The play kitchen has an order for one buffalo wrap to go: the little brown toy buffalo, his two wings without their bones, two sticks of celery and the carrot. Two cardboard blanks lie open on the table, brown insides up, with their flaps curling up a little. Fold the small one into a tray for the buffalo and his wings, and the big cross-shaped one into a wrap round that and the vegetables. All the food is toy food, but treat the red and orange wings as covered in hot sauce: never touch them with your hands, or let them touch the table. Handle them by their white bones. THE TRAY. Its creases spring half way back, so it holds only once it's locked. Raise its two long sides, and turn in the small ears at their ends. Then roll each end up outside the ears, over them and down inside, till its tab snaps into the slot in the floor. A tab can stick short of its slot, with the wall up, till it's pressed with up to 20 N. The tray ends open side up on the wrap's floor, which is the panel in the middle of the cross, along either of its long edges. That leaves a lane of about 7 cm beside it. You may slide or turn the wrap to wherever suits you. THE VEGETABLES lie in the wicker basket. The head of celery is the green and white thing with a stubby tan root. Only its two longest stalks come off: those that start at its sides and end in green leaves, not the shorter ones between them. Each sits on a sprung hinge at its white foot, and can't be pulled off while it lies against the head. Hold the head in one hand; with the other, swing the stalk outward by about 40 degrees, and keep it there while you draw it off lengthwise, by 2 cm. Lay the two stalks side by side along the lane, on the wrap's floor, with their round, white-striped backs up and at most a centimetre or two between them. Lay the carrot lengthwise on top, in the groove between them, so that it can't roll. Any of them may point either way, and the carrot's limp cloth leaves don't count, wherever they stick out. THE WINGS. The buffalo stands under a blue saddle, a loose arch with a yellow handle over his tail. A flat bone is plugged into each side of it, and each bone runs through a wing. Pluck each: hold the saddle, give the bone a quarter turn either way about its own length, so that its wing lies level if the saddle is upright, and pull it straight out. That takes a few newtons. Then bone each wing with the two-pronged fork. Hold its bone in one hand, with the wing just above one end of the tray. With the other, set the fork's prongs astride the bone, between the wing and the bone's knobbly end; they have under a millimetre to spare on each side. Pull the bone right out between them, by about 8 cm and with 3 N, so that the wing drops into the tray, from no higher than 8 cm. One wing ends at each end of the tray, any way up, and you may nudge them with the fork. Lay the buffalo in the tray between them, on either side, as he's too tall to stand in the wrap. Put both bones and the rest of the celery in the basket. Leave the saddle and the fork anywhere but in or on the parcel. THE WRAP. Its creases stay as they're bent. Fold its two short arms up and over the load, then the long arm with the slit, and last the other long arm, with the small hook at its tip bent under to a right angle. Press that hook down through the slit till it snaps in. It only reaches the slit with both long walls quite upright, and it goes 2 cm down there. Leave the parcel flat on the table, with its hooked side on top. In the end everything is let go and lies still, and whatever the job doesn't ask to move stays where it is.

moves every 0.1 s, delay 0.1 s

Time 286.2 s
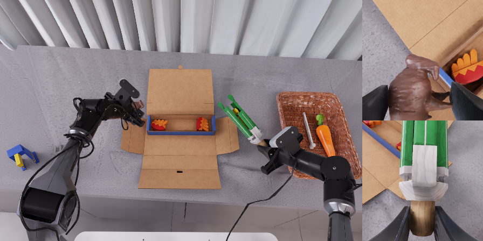C561 R561677328450564559575498566022 L461687366529581550576513436059

R492496502501500505490 L539501495500515498490
R492497502500500506490 L542501495501517498490
R492497502500500506490 L544501495502518498490
R492497502500500506490 L537501496502515498490
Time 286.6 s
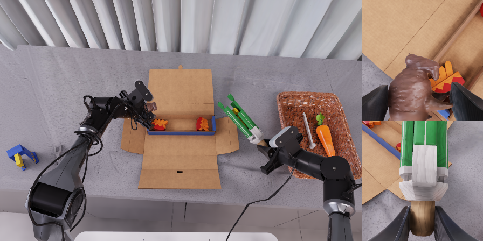C561 R561677328450564559575498566022 L473687365537581545563514423059

R492497502500500506490 L539501494502516498490
R492497502500500506490 L543500494502518498490
R492497502500500506490 L537499495502515498490
R493498502500499504490 L538499494502515497490
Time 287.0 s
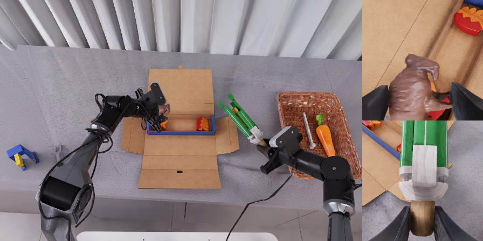C561 R561676328449562559575499566022 L484688364544580541547518413059

R495499501 L536498494502514496490
R497501500 L535497494502514496490
R498501500 L528497494501511496490
R498501500 L522501494501508497490
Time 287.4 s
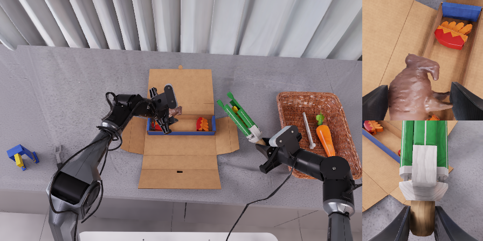C561 R560675329448561560575500566022 L494689364550579536533521408059

R498501500 L519504495500507496490
R498501500 L518504495500506496490
R498501500 L517503497500505496490
L516501497501504496490
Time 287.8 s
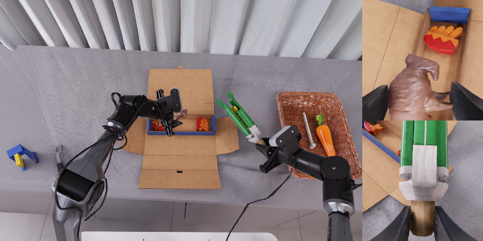C561 R560676329448561559575500566022 L498691362552579533525522406059

L515500498501503495490
L514499498501503495490
L514501497500503495490
L512501496499502496490
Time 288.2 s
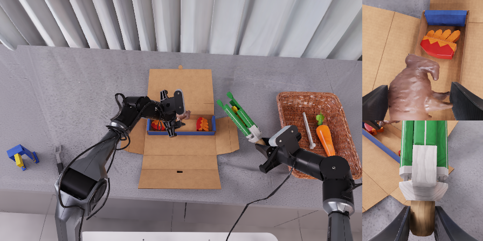C561 R560676329448561559575500566022 L500693363554578532521525405059

L510499496499501496490
L508497497499500495490
L507496497499500495490
L506496497498500496490
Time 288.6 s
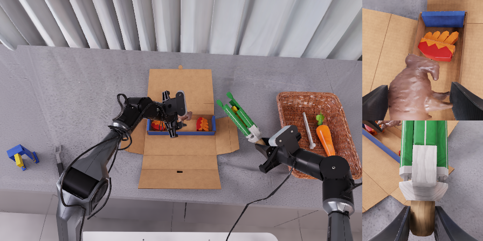C561 R559676329447561559575500566022 L502694363554578532520525405059

L506497496498500496490
L505497496498500496490
L505496496498500496490
L505496496498500496490
L505496496498500496490
L505496496498500496490
L505496496498499496490
L505496497498499496490
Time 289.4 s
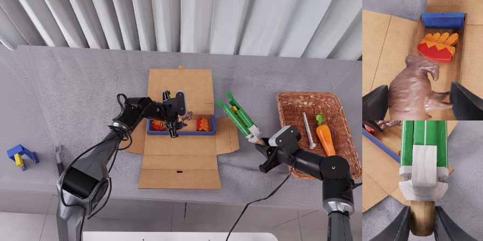C561 R559676329447561559575500566022 L502694363555577532520525405059

L503498497
L502498497
L502498498
L502497499
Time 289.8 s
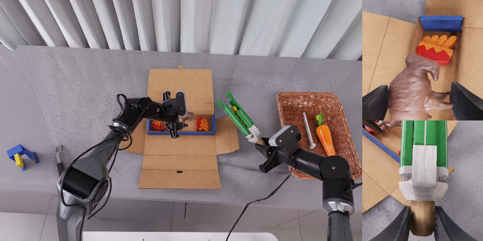C561 R559676329447561559575500566022 L503694362556577531520523405059

L502496499
L502496499
L502496499
L502496499
L502496499
L501497499
L501497499
L500498499
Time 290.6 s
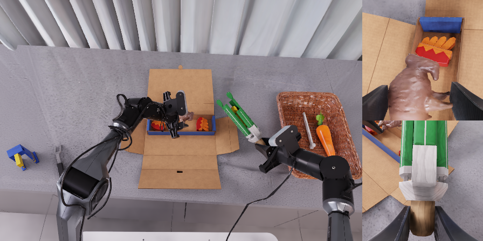C561 R559676329447561559575500566022 L503694362557576531521523405059

hold
L500498500
L501504500
L501508501
L502511501
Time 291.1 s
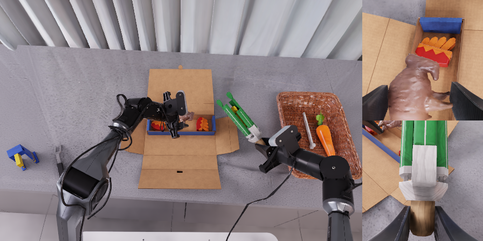C561 R559676329447561559575500566022 L503694362557576531521522405059

L502509500
L502509500
L502511500
L502513500
